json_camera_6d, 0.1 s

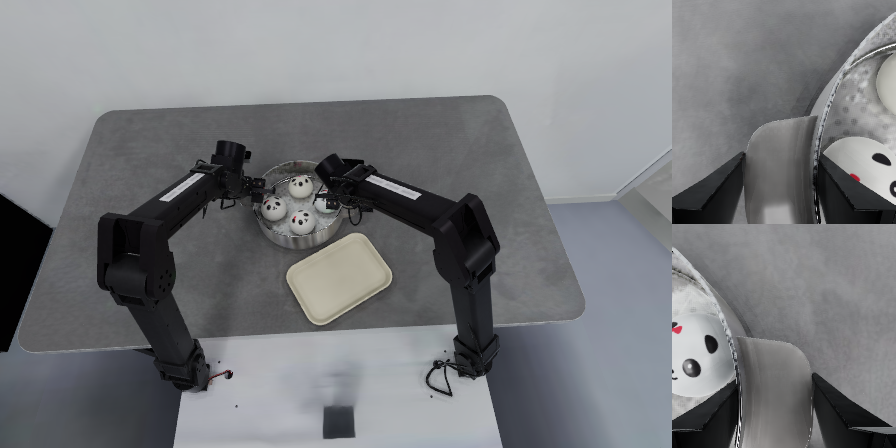R 39 -59 933, 6 3 100, 100 7 -6, 43. L -232 -84 947, 6 3 100, 99 11 -6, 42. Camera 855, 0 -49 -87
{"right": {"position": [0.039, -0.059, 0.933], "rotation": [0.074, -0.997, 0.028, 0.995, 0.072, -0.064], "gripper": 0.043}, "left": {"position": [-0.232, -0.084, 0.947], "rotation": [0.115, -0.993, 0.019, 0.992, 0.114, -0.062], "gripper": 0.042}}

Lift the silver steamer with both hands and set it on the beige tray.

{"right": {"position": [0.039, -0.072, 0.907], "rotation": [0.072, -0.997, 0.029, 0.996, 0.070, -0.059], "gripper": 0.015}, "left": {"position": [-0.233, -0.095, 0.922], "rotation": [0.112, -0.993, 0.029, 0.992, 0.110, -0.059], "gripper": 0.015}}
